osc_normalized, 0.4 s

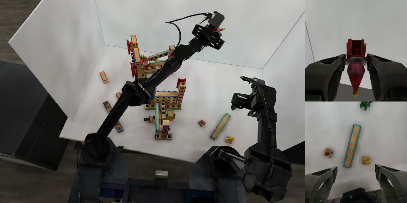R 214 -358 246, 16 -5 -99, -35 -94 0, 66. L 547 -220 415, 80 -52 -30, 58 81 13, 34. Camera -197 31 996, 50 3 -87, 7 -100 1

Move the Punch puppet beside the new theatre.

[-0.003, -0.002, 0.000, 0.006, 0.007, -0.001, -0.98, -0.032, -0.048, -0.129, 0.021, 0.077, -0.001, 1.00]
